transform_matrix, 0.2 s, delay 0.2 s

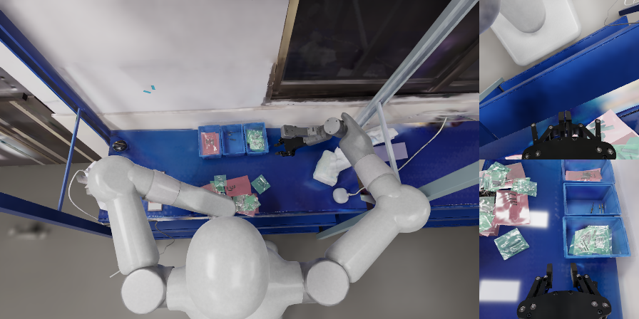R 489 -186 112, 2 71 -71, 99 7 10, 28. L 221 43 -2, -1 0 -100, 42 91 -1, 2. Camera 37 -11 1163, 36 -1 -93, -3 -100 0
right matrix: -0.121 0.992 0.021 0.489 0.703 0.071 0.707 -0.186 0.701 0.100 -0.707 0.112; gripper: 0.028
left matrix: -0.910 0.416 -0.006 0.221 0.416 0.910 -0.005 0.043 0.003 -0.007 -1.000 -0.002; gripper: 0.002

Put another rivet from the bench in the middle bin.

right matrix: -0.123 0.992 0.020 0.489 0.704 0.073 0.706 -0.186 0.699 0.101 -0.708 0.112
left matrix: -0.922 0.386 0.001 0.226 0.386 0.922 -0.006 0.045 -0.003 -0.006 -1.000 0.049; gripper: 0.000
